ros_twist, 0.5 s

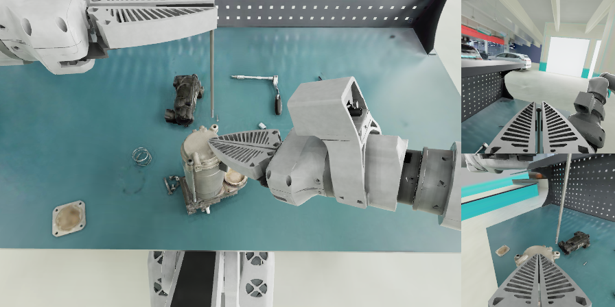R 427 -63 229, 39 78 -49, 84 -52 -16, 0. L 498 -54 394, 22 -97 -12, -96 -24 12, 10. Camera 255 -89 546, 44 1 -90, 2 -100 0

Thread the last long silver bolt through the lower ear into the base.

right_twist: {linear: {x: 0.000, y: 0.000, z: 0.000}, angular: {x: 0.00, y: 0.00, z: 0.00}}
right_gripper: {position: 0.000}
left_twist: {linear: {x: 0.002, y: -0.006, z: -0.021}, angular: {x: 0.00, y: -0.01, z: 0.06}}
left_gripper: {position: 0.000}
